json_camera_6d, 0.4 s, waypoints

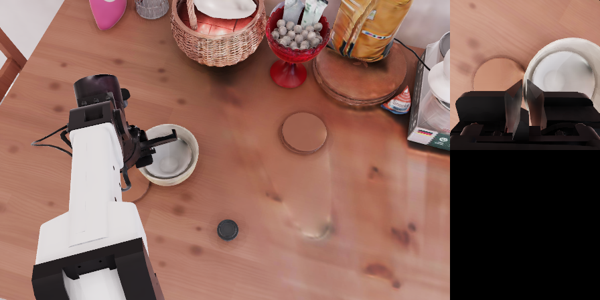R -158 16 771, 4 16 99, 96 -27 1, 4. Camera 766, 0 -45 -89
{"arm": {"position": [-0.158, 0.016, 0.771], "rotation": [-0.271, -0.948, 0.168, 0.962, -0.273, 0.009], "gripper": 0.004}}

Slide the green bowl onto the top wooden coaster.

{"arm": {"position": [-0.210, 0.033, 0.747], "rotation": [-0.378, -0.919, 0.114, 0.926, -0.375, 0.046], "gripper": 0.000}}
